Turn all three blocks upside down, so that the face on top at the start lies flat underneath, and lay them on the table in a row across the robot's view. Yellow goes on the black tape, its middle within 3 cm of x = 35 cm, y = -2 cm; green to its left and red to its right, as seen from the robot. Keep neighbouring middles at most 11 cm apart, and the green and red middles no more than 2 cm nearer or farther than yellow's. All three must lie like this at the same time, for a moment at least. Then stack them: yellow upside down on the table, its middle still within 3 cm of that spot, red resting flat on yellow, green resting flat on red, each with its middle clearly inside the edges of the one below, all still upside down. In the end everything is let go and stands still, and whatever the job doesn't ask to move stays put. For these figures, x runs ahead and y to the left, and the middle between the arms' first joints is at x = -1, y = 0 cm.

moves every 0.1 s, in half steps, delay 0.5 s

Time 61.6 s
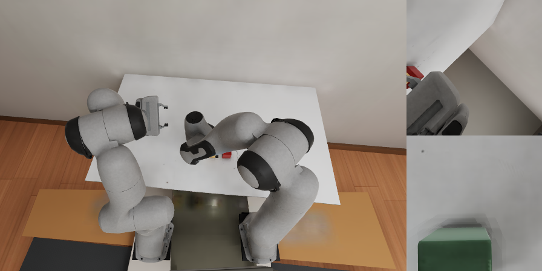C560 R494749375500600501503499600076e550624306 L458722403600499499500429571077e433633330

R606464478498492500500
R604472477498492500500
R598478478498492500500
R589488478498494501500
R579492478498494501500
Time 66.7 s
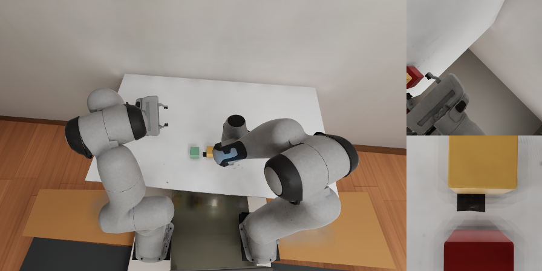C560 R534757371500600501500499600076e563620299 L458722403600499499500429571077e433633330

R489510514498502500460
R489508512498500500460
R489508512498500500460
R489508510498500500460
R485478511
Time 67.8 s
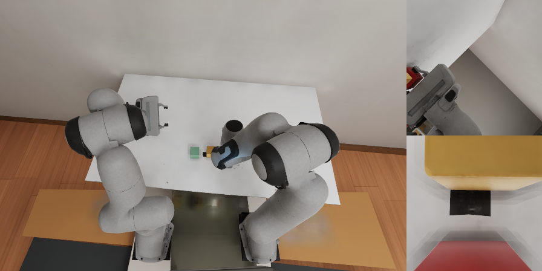C560 R534763372500600501501499600047e559622306 L458722403600499499500429571077e433633330

R410472499499504494490
R428504501497504493490
R444524503497504493490
R461534507496504493490
R473536512497504493490
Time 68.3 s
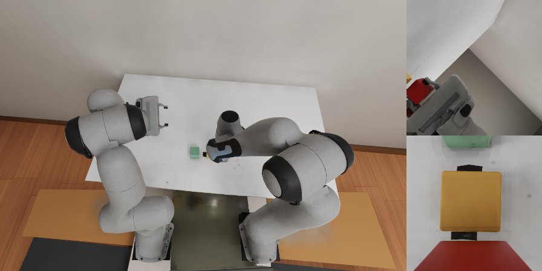C560 R523748373498600501499499600047e562619298 L458722403600499499500429571077e433633330

R476532515499504494490
R478526513499504494490
R481518512
R481512510
R483508510501502496532
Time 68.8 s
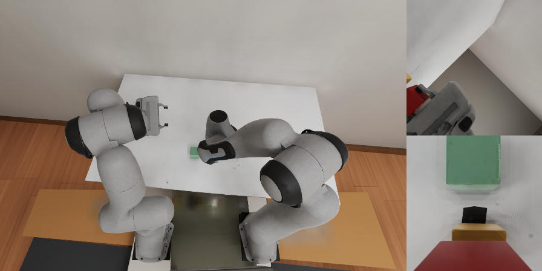C560 R514749372498600500499500600047e560620298 L458722403600499499500429571077e433633330

R484506508501502496532
R484506508501502496531
R484506508501502496511
R484506507
R484506507
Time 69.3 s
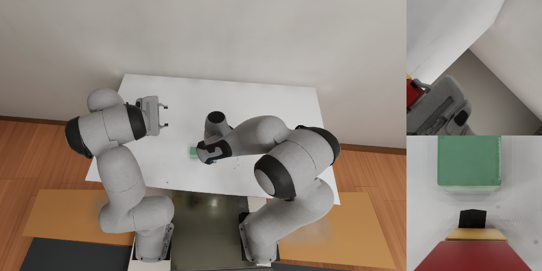C560 R513752372499600499500501600047e557620301 L458722403600499499500429571077e433633330

R484506507
R486506507
R486506507
R484468507
R482430506
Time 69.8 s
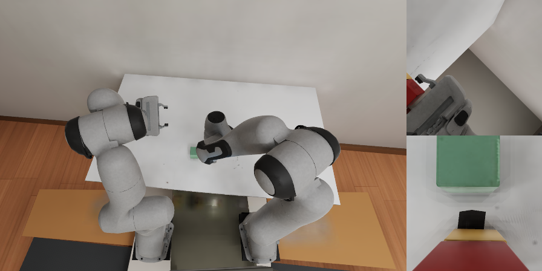C560 R513752373499600499500501600077e557621301 L458722403600499499500429571077e433633330

R460398503
R444374495
R425392488
R421422486
R442460486
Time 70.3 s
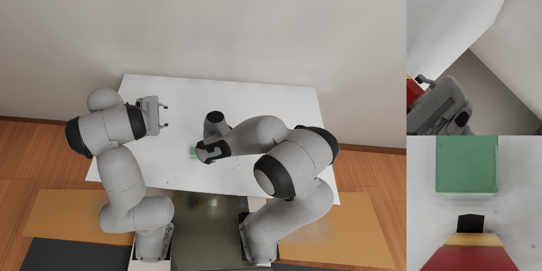C560 R511750373499600500500500600077e558620300 L458722403600499499500429571077e433633330

R453494489499502494500
R464512496497502493500
R467520500497502493500
R466522504497502493500
R468520505499504494500
